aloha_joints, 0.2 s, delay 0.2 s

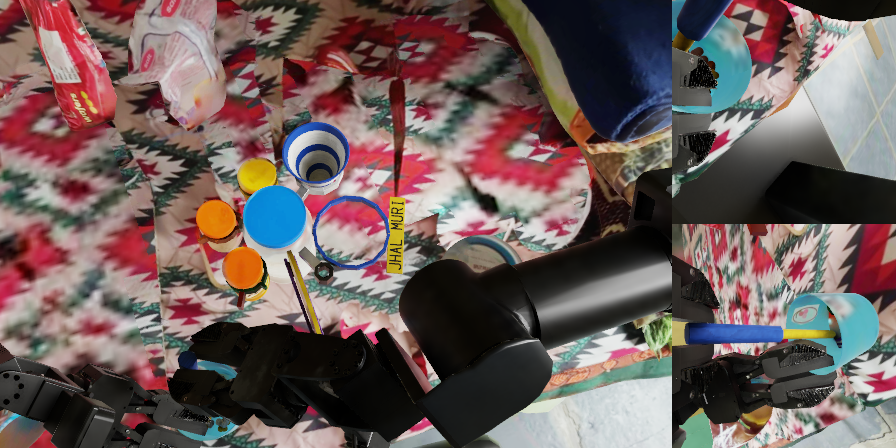R joints -59 -36 89 -132 88 -25 45, 280 140 194, 33 71 -63, -79 57 22, 19. L joints -69 70 -112 -102 15 -25 -50, 216 175 67, -36 -61 -70, -82 57 -8, 7. Camera 158 6 865, 34 -8 -94, -23 -97 0
[-1.211, 1.224, -1.953, -1.787, 0.258, -0.442, -0.877, 0.08, -1.038, -0.631, 1.547, -2.311, 1.543, -0.439, 0.794, 0.23]

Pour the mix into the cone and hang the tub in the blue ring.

[-1.211, 1.224, -1.953, -1.787, 0.258, -0.442, -0.877, 0.00, -1.023, -0.695, 1.559, -2.373, 1.563, -0.432, 0.792, 0.00]
